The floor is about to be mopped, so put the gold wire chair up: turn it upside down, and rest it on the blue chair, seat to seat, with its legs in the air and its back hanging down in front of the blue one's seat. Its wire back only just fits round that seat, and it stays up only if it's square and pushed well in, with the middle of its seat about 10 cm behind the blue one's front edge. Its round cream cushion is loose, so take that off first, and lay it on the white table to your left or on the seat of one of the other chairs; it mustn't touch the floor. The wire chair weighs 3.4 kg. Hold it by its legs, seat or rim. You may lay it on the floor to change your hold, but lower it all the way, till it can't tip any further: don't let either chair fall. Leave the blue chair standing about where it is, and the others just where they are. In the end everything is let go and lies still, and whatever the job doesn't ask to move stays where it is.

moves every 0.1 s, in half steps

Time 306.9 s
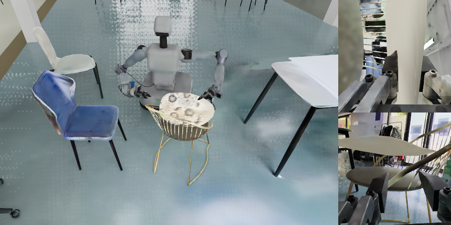C540 R459795652573483434432483429042e378806788 L560789630432489428507401508017e627749760

R504502498506500499500 L538402497489482509490
R507502495512500501500 L549406490493474505490
R507504493518500500500 L550410484494470503490
R509500495518498498500 L550420480494468503490
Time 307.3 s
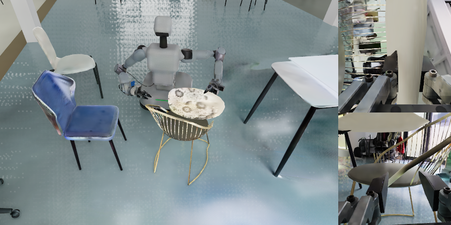C540 R460796651573488433432490427042e377805787 L570771627446482417509402515017e624752774

R509502493518498498500 L546430478496470502490
R509502491518500500500 L545438476498470500490e486534532
R509502493518500500500 L547438476498468500490e485542526
R511502495518498498500 L552434477496468500490
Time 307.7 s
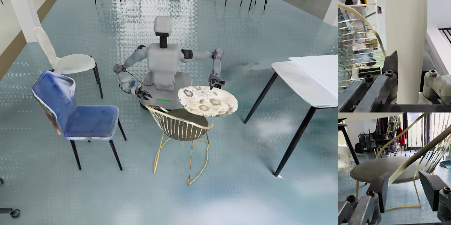C540 R462797649574497432433503426041e376805784 L583757621471481406505402519017e621758780

R509502495518498498500 L550438480498468500490
R509502493516500498500 L554442481498468500490e492544499
R509502493516500500500 L559444485498468498490e493548491
R509504495518498500500 L567446486498468500490
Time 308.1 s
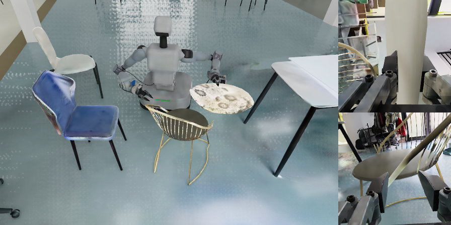C540 R464798648574504433433513427041e375805781 L596746617495480402501402520017e620765779

R509502495518498498500 L571452489498468500490
R509502493518500498500 L577452490498468498490e499532474
R509502493518500498500 L580454492498468498490e498540470
R509502493518498500500 L590460497498468498490
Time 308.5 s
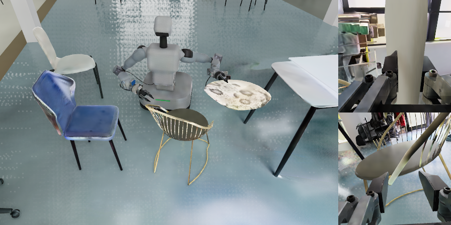C540 R466798646575512435434524429041e375806777 L613737616518480404496402520017e620771775

R509502493518498500500 L601466500498466498490
R509500493518500498500 L607470503500466498490e502520471
R511502495518500498500e476478471 L614470508500466496490e500526470
R509504495518498498500e466468466 L616478512498468498490
